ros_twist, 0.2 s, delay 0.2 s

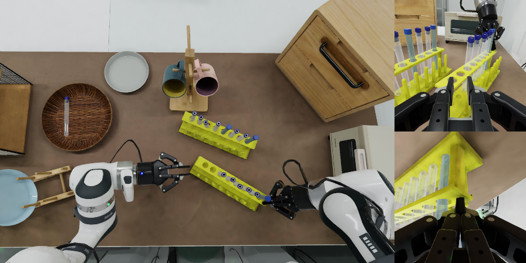R 342 -223 104, -22 62 -75, -95 -33 1, 0. L 454 55 133, 5 -98 -20, -99 -7 7, 22. Camera 464 36 897, 16 -3 -99, -1 -100 2

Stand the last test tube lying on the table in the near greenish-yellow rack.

right_twist: {linear: {x: 0.000, y: 0.000, z: 0.000}, angular: {x: 0.00, y: 0.00, z: 0.00}}
right_gripper: {position: 0.000}
left_twist: {linear: {x: 0.014, y: 0.124, z: -0.018}, angular: {x: 0.44, y: 0.25, z: 0.03}}
left_gripper: {position: 0.022}
